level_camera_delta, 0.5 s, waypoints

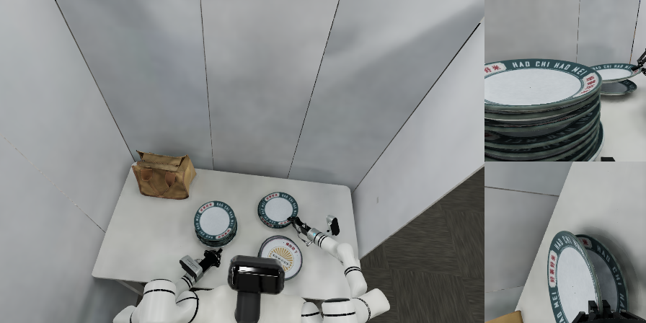R 250 1317 526, -52 54 66, 33 84 -43, 8. L -79 1352 388, 61 35 71, 76 0 -65, 0. Camera 1387, 1 84 54, 100 -2 0

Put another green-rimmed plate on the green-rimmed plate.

R497531496499500503492 L500500500500500499501
